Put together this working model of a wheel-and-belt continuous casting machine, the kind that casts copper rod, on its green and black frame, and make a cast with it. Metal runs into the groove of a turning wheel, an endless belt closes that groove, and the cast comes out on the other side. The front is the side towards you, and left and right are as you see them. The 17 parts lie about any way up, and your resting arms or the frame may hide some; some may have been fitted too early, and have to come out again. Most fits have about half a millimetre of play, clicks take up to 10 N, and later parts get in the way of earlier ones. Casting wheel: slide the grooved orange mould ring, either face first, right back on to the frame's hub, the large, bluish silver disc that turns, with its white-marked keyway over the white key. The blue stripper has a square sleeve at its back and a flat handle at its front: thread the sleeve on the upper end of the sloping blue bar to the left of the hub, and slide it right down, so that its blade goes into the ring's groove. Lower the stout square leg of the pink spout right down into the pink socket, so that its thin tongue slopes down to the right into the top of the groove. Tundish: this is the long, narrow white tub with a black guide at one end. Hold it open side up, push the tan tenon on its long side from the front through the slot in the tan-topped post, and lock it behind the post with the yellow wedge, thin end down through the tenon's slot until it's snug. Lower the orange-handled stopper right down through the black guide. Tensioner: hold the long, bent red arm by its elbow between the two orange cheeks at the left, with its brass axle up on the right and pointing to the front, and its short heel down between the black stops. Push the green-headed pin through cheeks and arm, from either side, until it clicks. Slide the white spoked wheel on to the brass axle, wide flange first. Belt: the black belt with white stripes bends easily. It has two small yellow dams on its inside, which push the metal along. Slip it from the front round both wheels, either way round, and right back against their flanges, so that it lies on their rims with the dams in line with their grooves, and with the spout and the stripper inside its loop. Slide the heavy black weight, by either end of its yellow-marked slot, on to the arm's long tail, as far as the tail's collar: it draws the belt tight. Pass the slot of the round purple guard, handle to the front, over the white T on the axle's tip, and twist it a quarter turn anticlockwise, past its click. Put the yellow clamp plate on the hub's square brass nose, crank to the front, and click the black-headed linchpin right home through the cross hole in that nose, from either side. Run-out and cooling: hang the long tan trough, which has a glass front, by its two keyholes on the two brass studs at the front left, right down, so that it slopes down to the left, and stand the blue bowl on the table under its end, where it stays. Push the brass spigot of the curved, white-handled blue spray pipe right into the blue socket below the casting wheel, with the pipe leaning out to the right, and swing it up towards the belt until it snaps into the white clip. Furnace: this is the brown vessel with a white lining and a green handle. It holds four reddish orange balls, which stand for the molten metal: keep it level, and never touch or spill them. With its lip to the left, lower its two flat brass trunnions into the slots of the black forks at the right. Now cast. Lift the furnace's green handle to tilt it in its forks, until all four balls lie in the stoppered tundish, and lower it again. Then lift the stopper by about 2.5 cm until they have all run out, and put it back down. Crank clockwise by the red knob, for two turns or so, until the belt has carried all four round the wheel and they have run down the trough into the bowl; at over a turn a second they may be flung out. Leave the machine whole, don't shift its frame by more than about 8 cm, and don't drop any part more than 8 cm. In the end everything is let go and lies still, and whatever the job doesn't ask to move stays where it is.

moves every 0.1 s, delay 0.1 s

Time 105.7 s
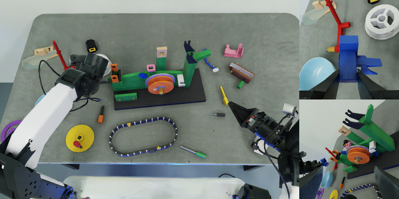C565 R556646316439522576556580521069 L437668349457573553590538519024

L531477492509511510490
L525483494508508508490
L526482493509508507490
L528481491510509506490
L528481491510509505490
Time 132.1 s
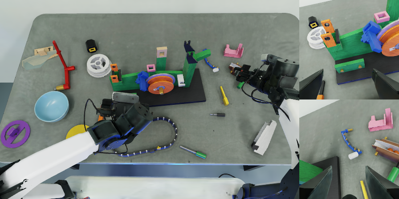C565 R580674365476560576591540497044 L475667330497559580599513495069

R517517533498504488500 L482485497503500485500
R517518533498504489500 L482485497503500484500
R517518532497504489500 L482485497503500484500
R517518532497504489500 L481484497504500484500
R517519532497504488500 L481484496504500485500
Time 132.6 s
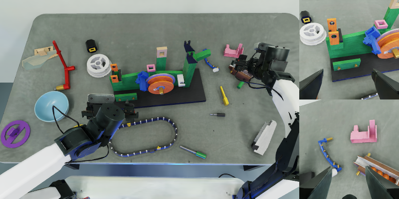C565 R587681381490566575597524491044 L468663327514559580599490491069

R517521531496504489500 L482484496503500485500
R517522531496504489500 L481484496503500484500
R517522530496503489500 L480485495503500483500
R515520526496503490500 L482485495503500485500
R513521524496503492500 L481483494503501483500
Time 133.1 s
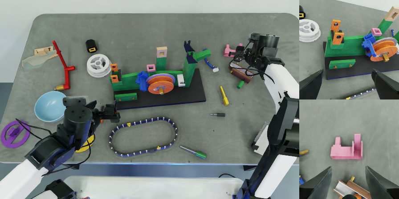C565 R594690396505569572599508486044 L461659324530554579593467488069

R512522525496503493500 L477482493503501480500
R508522519497502495500 L476481491503502478500
R505520512497501497500 L478481490503503478500
R502513506 L486486493503502486500
R502508503 L488487493503502488500
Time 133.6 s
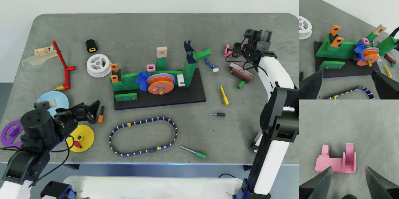C565 R597696404511570570599501484044 L451653321547542577579440484069

R501506500 L486488494502501488500
R501506500 L485488494502500488500
R501507499 L491491496502500492500
R501507499 L492492496502500494500
R501507500 L491493497502499495500
